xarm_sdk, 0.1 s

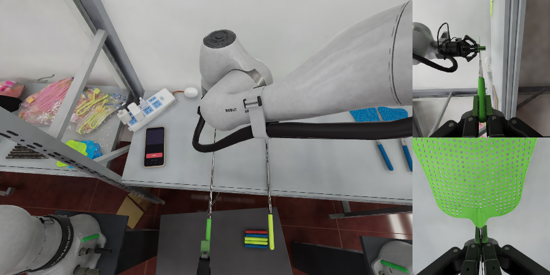R 413 74 52, -1 0 -100, -2 -100 0, 4. L 17 81 57, 100 2 2, 2 0 -100, 12. Camera 62 65 659, 43 6 -90, 8 -100 -3
right.set_servo_cartesian([412.9, 74.1, 52.5, -179.8, 0.6, -0.9])
right.set_gripper_position(42)
left.set_servo_cartesian([16.8, 81.3, 57.2, -88.8, 0.1, -89.0])
left.set_gripper_position(109)

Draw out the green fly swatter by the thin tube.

right.set_servo_cartesian([432.9, 76.4, 44.6, -180.5, 0.0, 0.0])
right.set_gripper_position(4)
left.set_servo_cartesian([-4.0, 80.2, 52.4, -89.8, 0.3, -89.6])
left.set_gripper_position(0)
